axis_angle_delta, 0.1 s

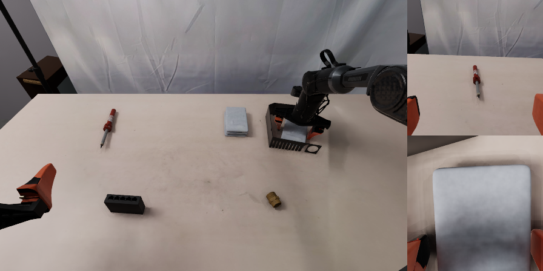R 486 -322 15, 21 -10 -97, -43 -91 0, 91. L 187 307 201, 99 5 -14, 5 -100 3, 100. Camera -15 -9 493, 71 -1 -71, -1 -100 0

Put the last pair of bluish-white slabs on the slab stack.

right position: 0.1 -0.1 -0.2; rotation: -0.63 -0.58 -0.52 0.9; gripper: 9.1
left position: 0.0 0.0 0.0
